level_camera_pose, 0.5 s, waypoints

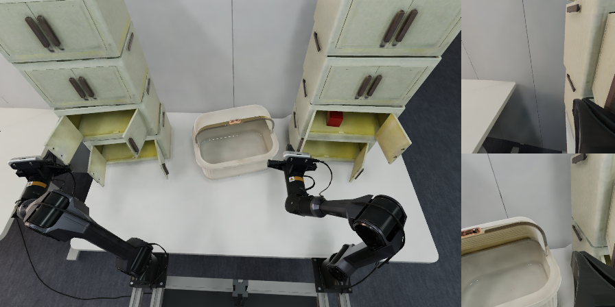R 190 767 509, 0 11 99, 99 14 -2, 0. L -644 756 487, -16 17 97, 99 6 15, 0. Camera 1024, -2 84 54, 100 2 0
R547692377500511599599514498000 L339689372484517597599506515000

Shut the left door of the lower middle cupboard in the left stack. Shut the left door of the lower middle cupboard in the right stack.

R565693375511511599599509488000 L357688374488516598599507511000
